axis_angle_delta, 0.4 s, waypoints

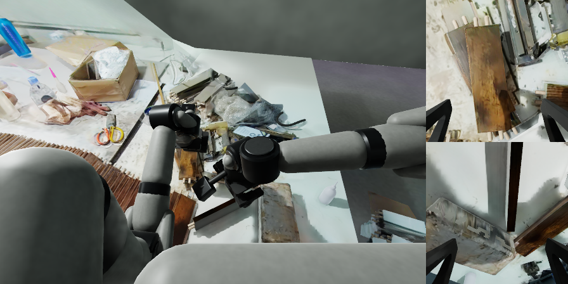R 368 -4 148, 4 -9 -99, 88 47 -1, 89. L 547 141 136, 47 -5 -88, -10 -99 0, 89. Base. Camera 62 58 642, 70 0 -71, 0 -100 -1

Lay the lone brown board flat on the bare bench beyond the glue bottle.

right position: 0.0 0.0 0.1; rotation: 0.32 0.53 -0.78 0.8
left position: 0.0 -0.1 -0.1; rotation: -0.03 -0.98 -0.20 0.9
base: 2.0 -0.8 0.5
